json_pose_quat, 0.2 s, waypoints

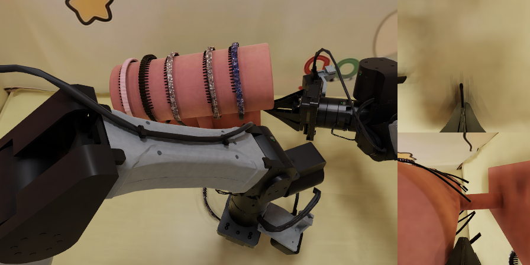R 364 -77 126, 28 94 -19, -6 -17 -98, 0. L 161 -22 13, 1 5 -100, -94 33 1, 2. Camera -45 27 591, 59 5 -80, 6 -100 -3
{"right": {"position": [0.364, -0.077, 0.126], "rotation": [0.632, -0.761, 0.114, -0.087], "gripper": 0.000}, "left": {"position": [0.161, -0.022, 0.013], "rotation": [0.015, -0.580, 0.815, 0.017], "gripper": 0.002}}

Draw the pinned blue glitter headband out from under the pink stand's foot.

{"right": {"position": [0.363, -0.077, 0.125], "rotation": [0.634, -0.760, 0.113, -0.083]}, "left": {"position": [0.152, -0.045, 0.025], "rotation": [0.003, -0.723, 0.691, 0.003], "gripper": 0.000}}
